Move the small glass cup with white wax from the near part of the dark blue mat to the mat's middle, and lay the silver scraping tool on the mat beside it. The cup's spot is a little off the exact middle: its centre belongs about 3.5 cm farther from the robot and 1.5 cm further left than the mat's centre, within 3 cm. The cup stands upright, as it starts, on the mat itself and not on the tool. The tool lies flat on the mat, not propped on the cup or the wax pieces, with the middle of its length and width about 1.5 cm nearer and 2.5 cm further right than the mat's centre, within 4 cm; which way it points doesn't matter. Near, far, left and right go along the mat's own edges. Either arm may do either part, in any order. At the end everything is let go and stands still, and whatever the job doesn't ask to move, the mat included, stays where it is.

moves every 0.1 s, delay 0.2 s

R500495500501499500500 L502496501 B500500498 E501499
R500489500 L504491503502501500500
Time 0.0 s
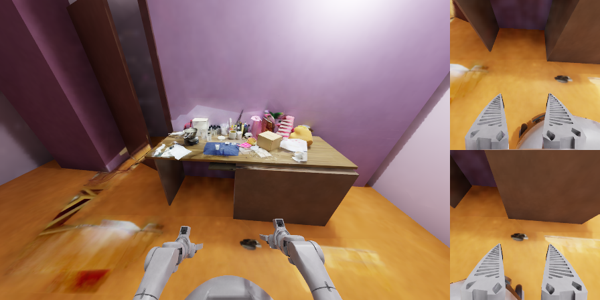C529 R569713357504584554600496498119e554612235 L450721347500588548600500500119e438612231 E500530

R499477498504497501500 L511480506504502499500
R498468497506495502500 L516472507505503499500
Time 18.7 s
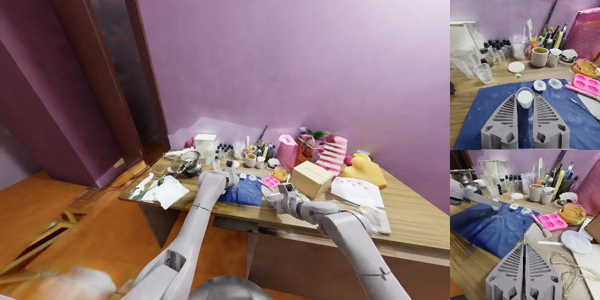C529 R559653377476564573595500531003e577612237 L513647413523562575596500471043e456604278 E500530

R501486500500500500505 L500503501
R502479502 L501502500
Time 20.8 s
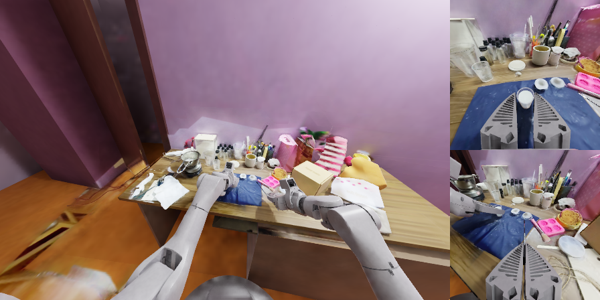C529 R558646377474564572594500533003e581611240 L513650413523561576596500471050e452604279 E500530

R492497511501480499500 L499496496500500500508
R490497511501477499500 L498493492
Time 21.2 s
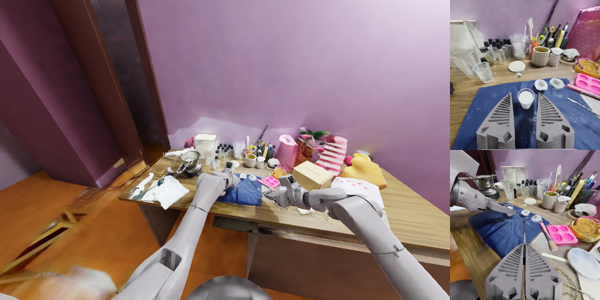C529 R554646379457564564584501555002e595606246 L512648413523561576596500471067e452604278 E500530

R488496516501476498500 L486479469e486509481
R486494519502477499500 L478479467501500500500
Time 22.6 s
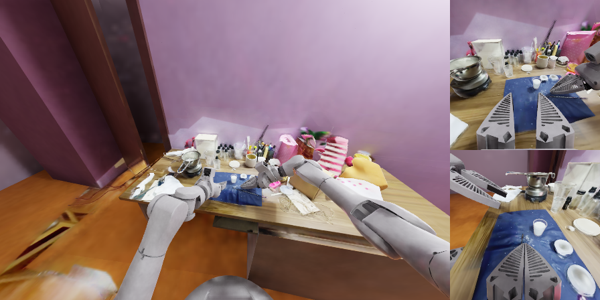C529 R524651396426564520527500596000e590589294 L491632386525553581596500471067e434611251 E500530

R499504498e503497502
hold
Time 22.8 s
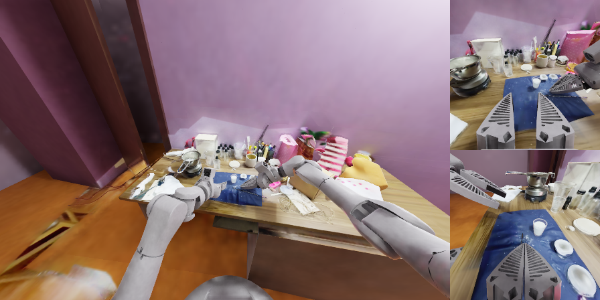C529 R524652396426564520526500596000e590589294 L491632386525553581596500471067e433611251 E500530

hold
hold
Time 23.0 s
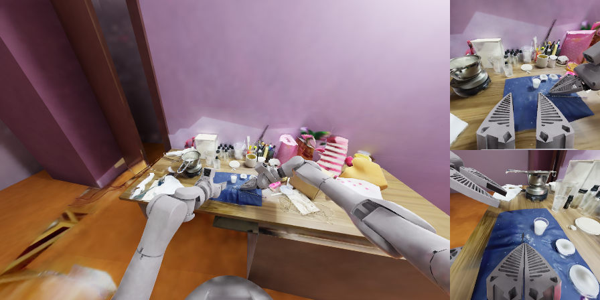C529 R524652396426564520526500596000e591588294 L491632386525553581596500471067e433611251 E500530

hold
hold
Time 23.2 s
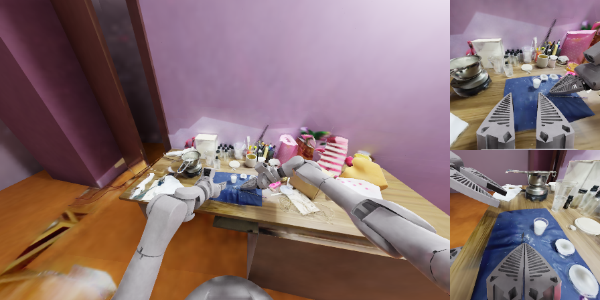C529 R524652396426564520526500597000e591588294 L491632386524553581596500471067e433611251 E500530

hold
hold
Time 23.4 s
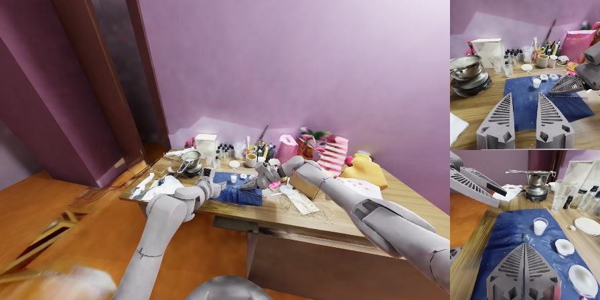C529 R524652396426564520526500597000e591588294 L491632386524553581596500471067e433611251 E500530

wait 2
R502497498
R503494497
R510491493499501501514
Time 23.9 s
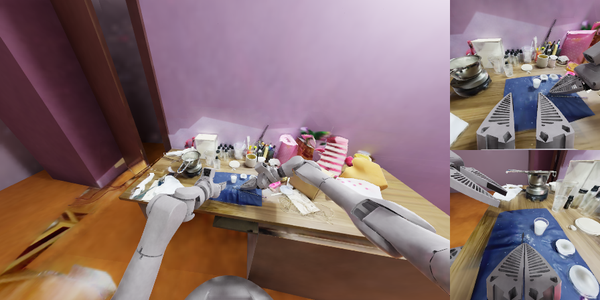C529 R524652396426564520526500597000e591588294 L491632386525553581596500471067e433611252 E500530

R517490489499503501508
R523496486499506500517e530499476
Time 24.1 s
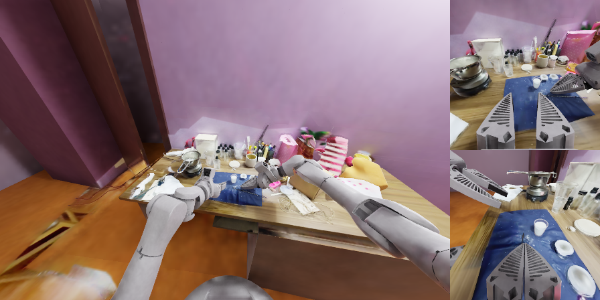C529 R524650395426564520526499597003e593588293 L491632386525553581596500471067e433611252 E500530

R525502484499507500513e531499472
R522506485499505499513
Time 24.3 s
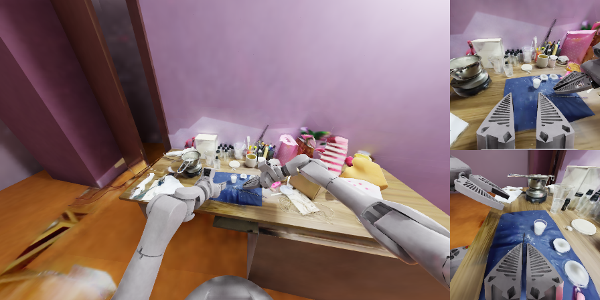C529 R528647394426564522528499596012e597588290 L491632386525553581596500471067e433611252 E500530

R515505490499504500507
R507503495
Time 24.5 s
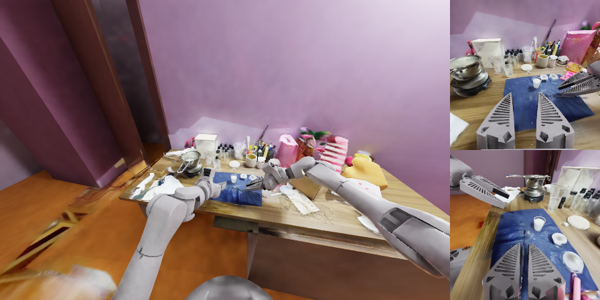C529 R532648391427564525532499595022e602588285 L491632386525553581596500471067e433611252 E500530

R503502498
hold
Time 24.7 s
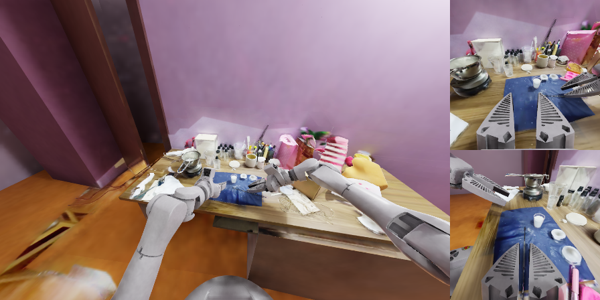C529 R534648389428564526534500594026e604588283 L491632386525553581596500471067e433611252 E500530

hold
hold
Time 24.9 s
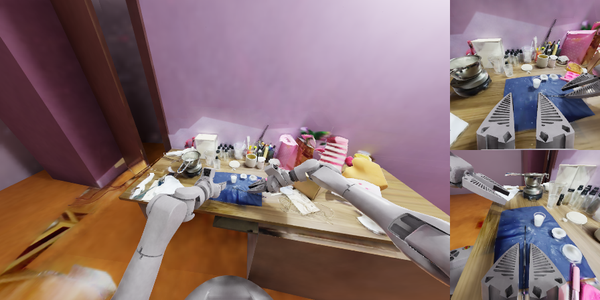C529 R534649389428564526534500594026e605588282 L491632386525553581596500471067e433611252 E500530

R501502500
R500506500
R499509501
R497510501500501500500
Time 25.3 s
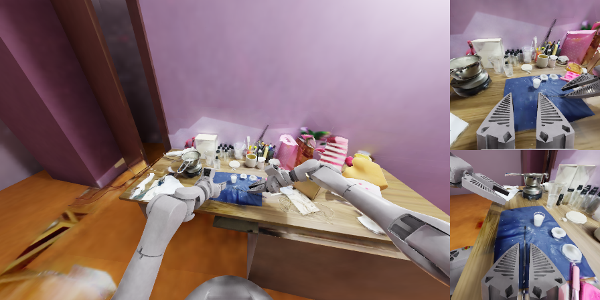C529 R535649389428564526534500594026e605588282 L491632386525553581596500471067e433611251 E500530

R498509500
R499508498
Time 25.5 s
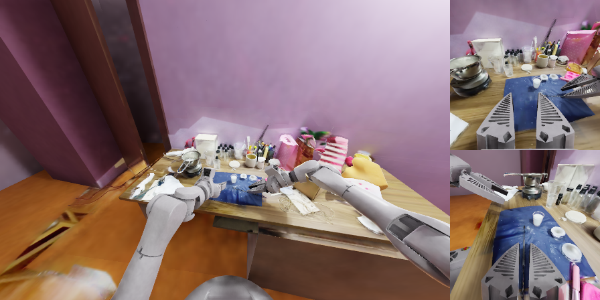C529 R535650390428563527535500594026e604589282 L491632386525553581596500471067e433611252 E500530

R499507498
R499506498
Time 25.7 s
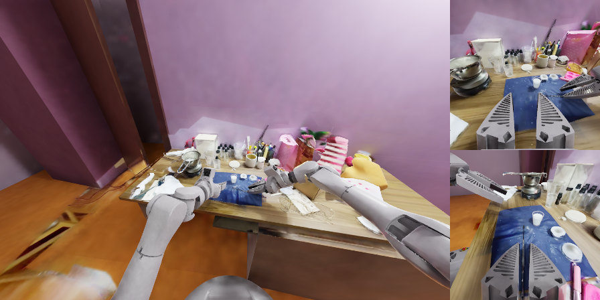C529 R534651390428563528536500593026e604589282 L491632386525553581596500471067e433611252 E500530

R500505498
R500505498
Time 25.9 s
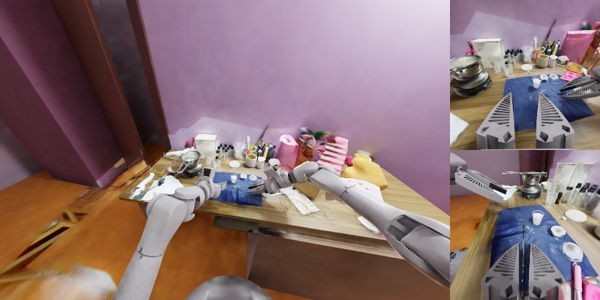C529 R534651390428563528536500593026e603589282 L491632386525553581596500471067e433611252 E500530

R499505497
R499505497
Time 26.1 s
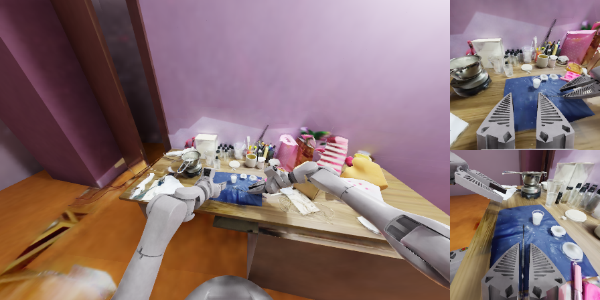C529 R534651390428563528536500593026e603589282 L491632386525553581596500471067e433611252 E500530

R500503498
hold
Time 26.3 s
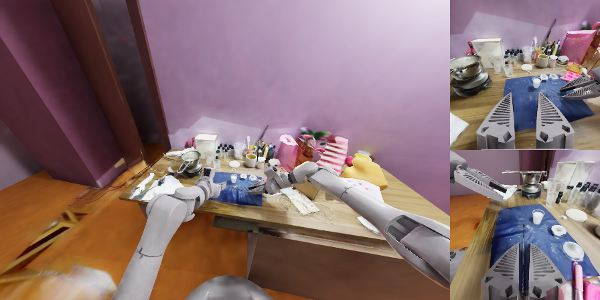C529 R534652390428564527536500593026e603589282 L491632386525553581596500471067e433611252 E500530

hold
hold
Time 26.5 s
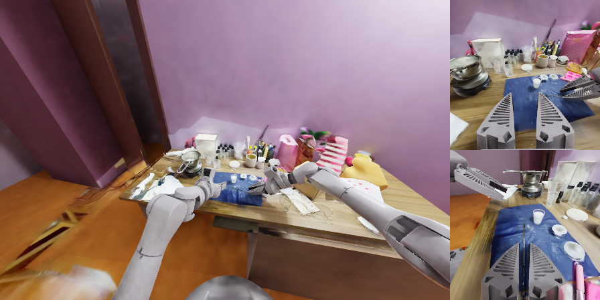C529 R534653390428564527536500593026e603589282 L491632386525553581596500471067e433611252 E500530

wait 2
R500501500500500500495
R500501500500500500495
R500501500500500500486
R500500500500500500487
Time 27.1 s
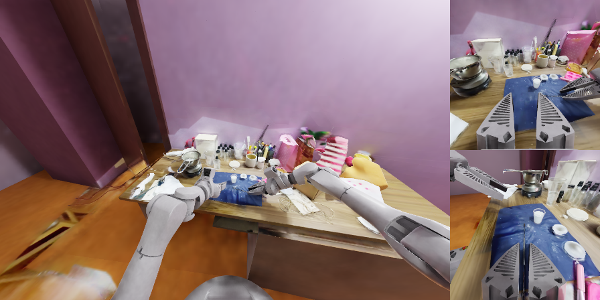C529 R534653389428564527536500593022e603590282 L491632386525553581596500471067e433611252 E500530

R499500500500500500491
R499500500500500500495
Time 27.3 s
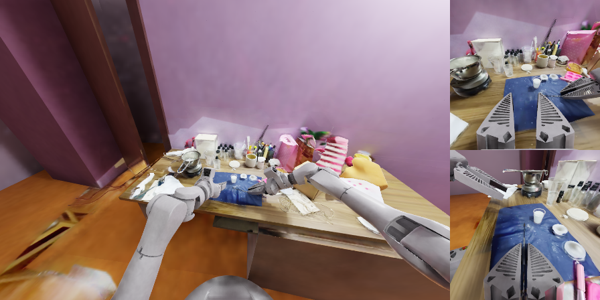C529 R534653389428564527536500593010e603590282 L491632386525553581596500471067e433611252 E500530

hold
hold
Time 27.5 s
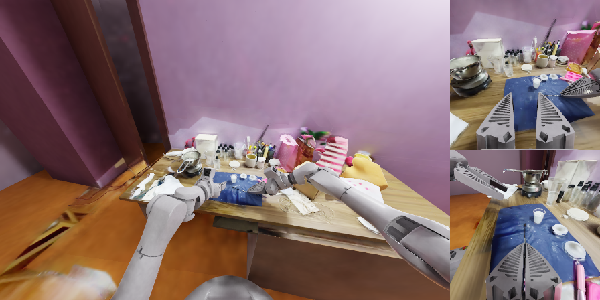C529 R534653389428564527536500593002e603590282 L491632386525553581596500471067e433611252 E500530

hold
R500496500
R500492500
R501489501
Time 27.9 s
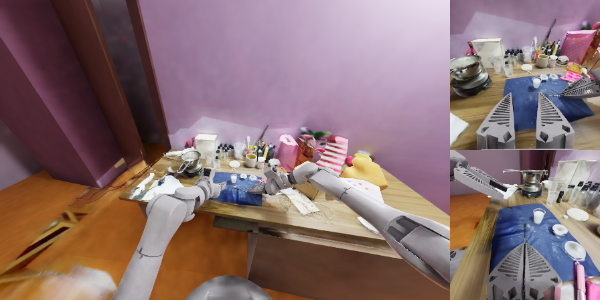C529 R534653389428564527535500594000e603590282 L491632386525553581596500471067e433611252 E500530

R502486502
R501487503
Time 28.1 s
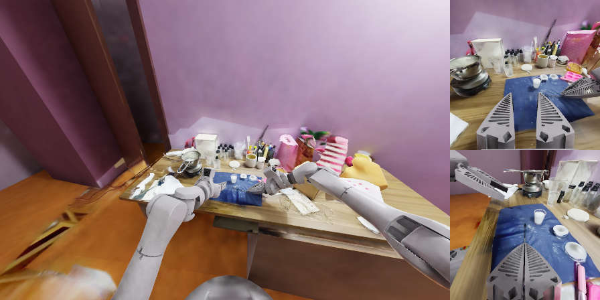C529 R534652389428564527535500594000e604589282 L491632386525553581596500471067e433611252 E500530

R501490503
R501492503
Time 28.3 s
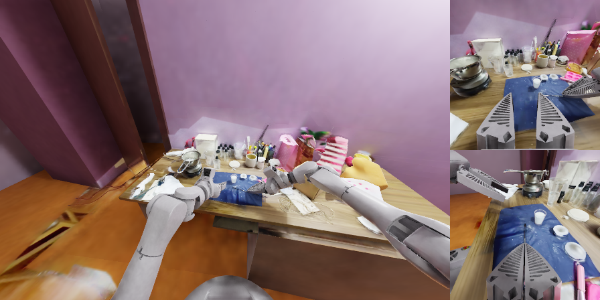C529 R534651389428565527535501594000e604589282 L491632386525553581596500471067e433611252 E500530

R501493503
R501493503
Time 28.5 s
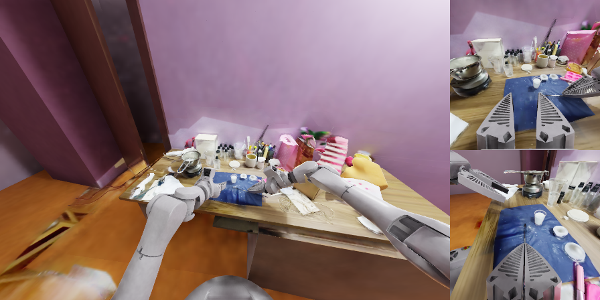C529 R534651389428565527535500594000e604589282 L491632386525553581596500471067e433611252 E500530

R501493503
R500495502
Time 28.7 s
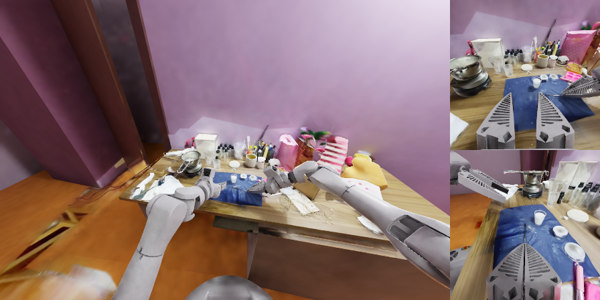C529 R534651389428565527535500594000e604589282 L491632386525553581596500471067e433611252 E500530

R500497502
R500498501
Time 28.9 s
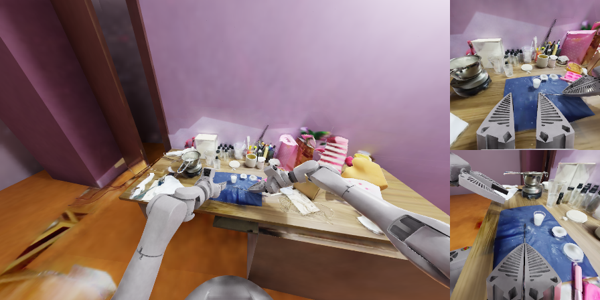C529 R534650389428564527535500594000e604589282 L491632386525553581596500471067e433611252 E500530

hold
hold
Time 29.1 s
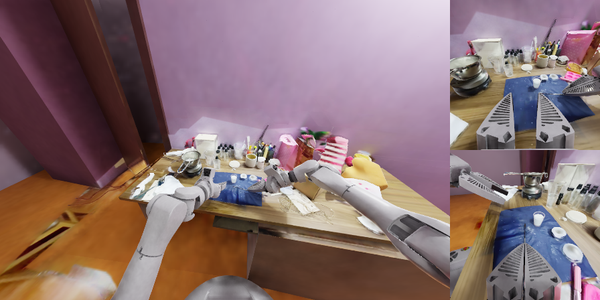C529 R534649389428564527535500594000e604589282 L491632386525553581596500471067e433611252 E500530

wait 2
R496500502
R492500504
R481501509
